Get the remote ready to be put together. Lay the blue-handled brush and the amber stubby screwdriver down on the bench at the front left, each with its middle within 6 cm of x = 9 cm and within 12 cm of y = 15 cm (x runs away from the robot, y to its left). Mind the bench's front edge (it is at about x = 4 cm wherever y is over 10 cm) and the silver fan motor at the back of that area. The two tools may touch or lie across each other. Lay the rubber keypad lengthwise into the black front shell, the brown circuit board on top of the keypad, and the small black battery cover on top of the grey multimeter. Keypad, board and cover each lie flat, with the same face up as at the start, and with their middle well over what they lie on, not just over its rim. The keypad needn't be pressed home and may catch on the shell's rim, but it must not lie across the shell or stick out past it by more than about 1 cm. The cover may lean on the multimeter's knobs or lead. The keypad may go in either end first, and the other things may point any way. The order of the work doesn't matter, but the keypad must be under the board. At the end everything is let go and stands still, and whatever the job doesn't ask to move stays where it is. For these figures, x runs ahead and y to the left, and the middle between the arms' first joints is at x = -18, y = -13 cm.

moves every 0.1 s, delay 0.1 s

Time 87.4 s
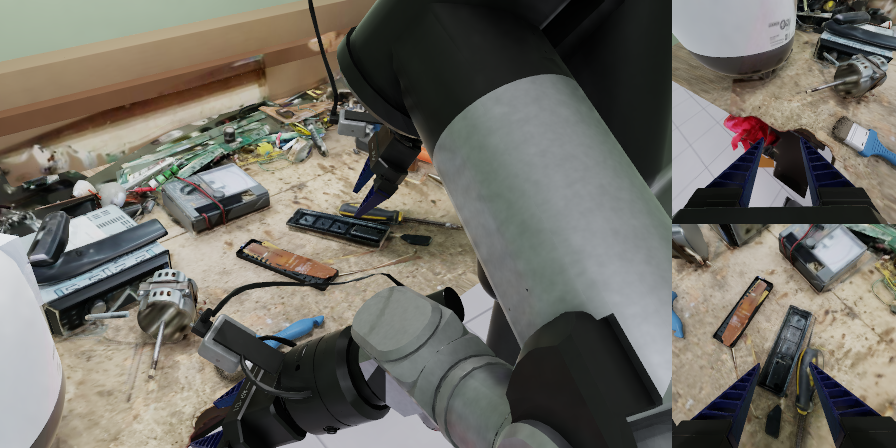C535 R507642468445583500499500600071e594551496 L462644360422559522528500596055e537564294

R515501531500507499500
R515500529499507499500
R516501531500507499500
R515501530500506499500
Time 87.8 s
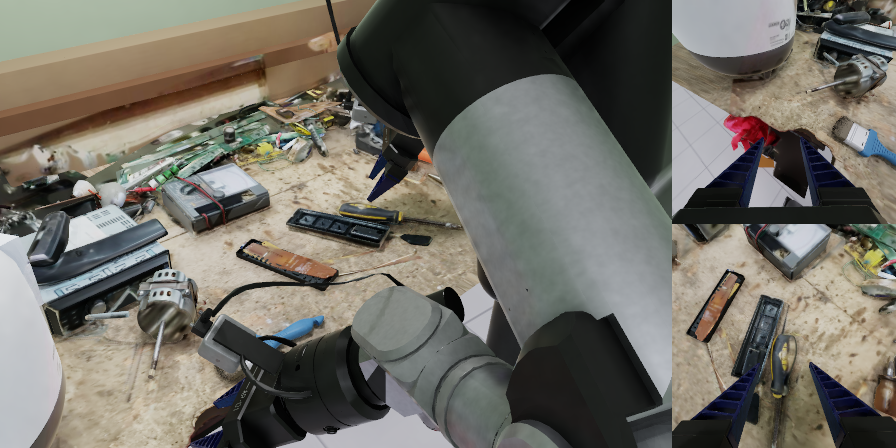C535 R514643480446584505509500600071e601546497 L462644360422559522528500596055e537564294

R516501531500507499500
R515501531500507499500e516495499
R516502530499507499500e515495498
R515500531500507500500
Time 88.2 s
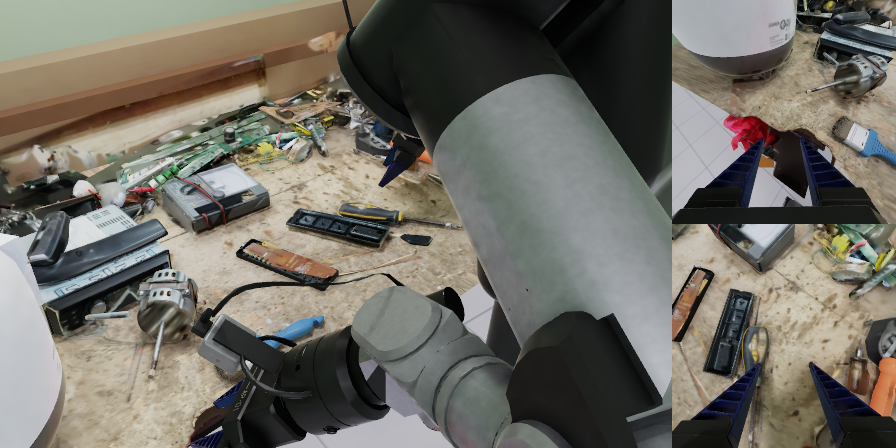C535 R520643493448585509518500598071e606543497 L462644360422559522528500596055e537564294

R516500531500507499500
R516501530500507499500
R515501532500507499500
R509501518500504500500
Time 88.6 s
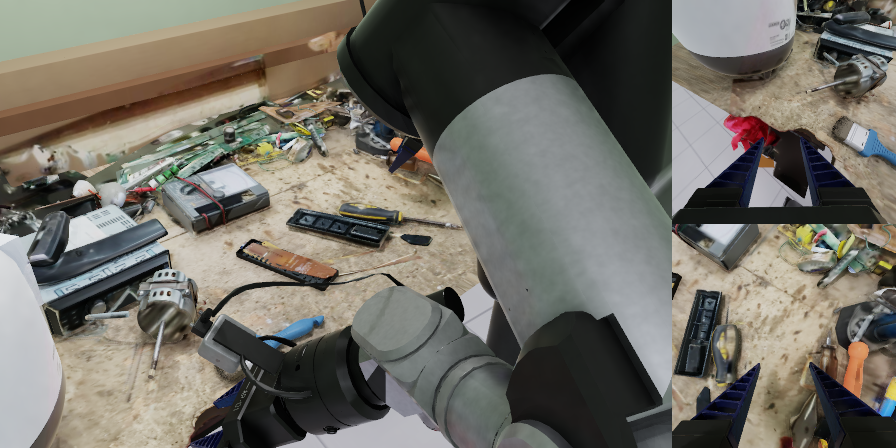C535 R527644507451586515529501596071e610540497 L462644360422559522528500596055e537564294

R508500517501503500500
R510500517499504500500
R511500521500505499500
R504499512
